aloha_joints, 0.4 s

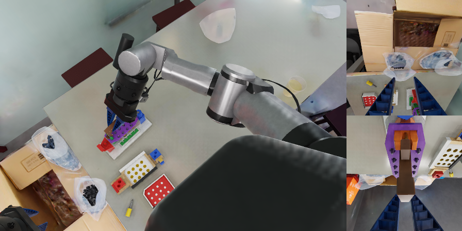R joints -64 -27 36 -50 -85 77 14, 460 3 155, -6 61 -79, -99 -11 -1, 18. L joints -47 88 -51 -117 82 65 -48, 350 311 190, 15 -5 -99, 99 9 14, 35. Camera 142 -1 886, 28 -23 -93, -64 -76 0
[-0.812, 1.543, -0.888, -2.034, 1.432, 1.143, -0.835, 0.35, -1.111, -0.467, 0.626, -0.868, -1.485, 1.336, 0.251, 0.18]

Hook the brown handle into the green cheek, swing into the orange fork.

[-0.812, 1.543, -0.888, -2.034, 1.432, 1.143, -0.835, 0.34, -1.082, -0.447, 0.558, -0.734, -1.569, 1.329, 0.086, 0.03]
